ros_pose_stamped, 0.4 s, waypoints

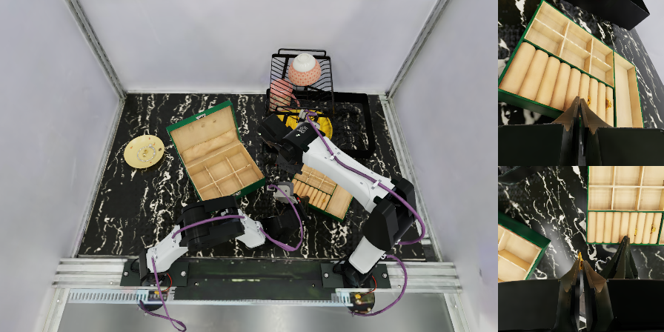R 289 -110 173, 49 -21 -85, -45 -89 -4, 4. L 243 -175 39, 88 -46 -15, -30 -76 58, 0. Camera -164 4 951, 50 2 -86, 1 -100 -1
right_pose: {position: {x: 0.2892, y: -0.1100, z: 0.1729}, orientation: {x: 0.934, y: -0.229, z: 0.271, w: 0.044}}
right_gripper: {position: 0.0037}
left_pose: {position: {x: 0.2426, y: -0.1749, z: 0.0390}, orientation: {x: 0.757, y: 0.054, z: 0.555, w: 0.340}}
left_gripper: {position: 0.0000}

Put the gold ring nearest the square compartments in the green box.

right_pose: {position: {x: 0.3046, y: -0.0126, z: 0.1296}, orientation: {x: 0.945, y: -0.175, z: 0.273, w: 0.055}}
right_gripper: {position: 0.0000}
left_pose: {position: {x: 0.2423, y: -0.1740, z: 0.0341}, orientation: {x: 0.762, y: 0.046, z: 0.555, w: 0.330}}
